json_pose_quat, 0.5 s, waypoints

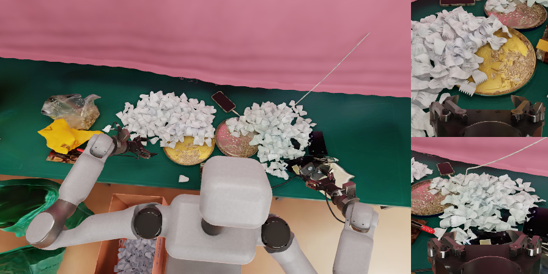R 300 -448 181, 75 31 -58, 39 -92 1, 88. L 389 314 109, 37 -55 -75, -81 -59 4, 88. Camera -116 31 1236, 46 2 -89, 8 -100 2
{"right": {"position": [0.300, -0.448, 0.181], "rotation": [0.085, -0.871, -0.178, -0.450], "gripper": 0.088}, "left": {"position": [0.389, 0.314, 0.109], "rotation": [0.175, 0.838, -0.417, 0.306], "gripper": 0.088}}

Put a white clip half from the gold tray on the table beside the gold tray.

{"left": {"position": [0.422, 0.280, 0.074], "rotation": [0.117, 0.796, -0.576, 0.145]}}
